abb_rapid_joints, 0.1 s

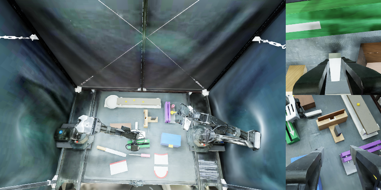R joints -21 -51 41 0 50 0, 89 -222 296, 26 70 -66, 94 -34 2, 39. L joints -4 25 10 20 56 73, 42 39 32, 29 -3 -96, -1 100 -3, 17. Camera -218 -1 1239, 44 -1 -90, 2 -100 2
T_ROB_R: MoveAbsJ [-21.2,-51.0,41.1,0.2,50.5,-0.4], vmax, fine, tool0;
T_ROB_R: g_MoveTo 39.2;
T_ROB_L: MoveAbsJ [-3.6,25.0,10.3,20.1,55.9,73.4], vmax, fine, tool0;
T_ROB_L: g_MoveTo 17.4;

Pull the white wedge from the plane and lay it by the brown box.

T_ROB_R: MoveAbsJ [-20.6,-50.2,40.3,-0.1,50.0,-0.1], vmax, fine, tool0;
T_ROB_R: g_MoveTo 40.1;
T_ROB_L: MoveAbsJ [-4.0,26.8,11.3,20.6,55.3,72.9], vmax, fine, tool0;
T_ROB_L: g_MoveTo 0.0;
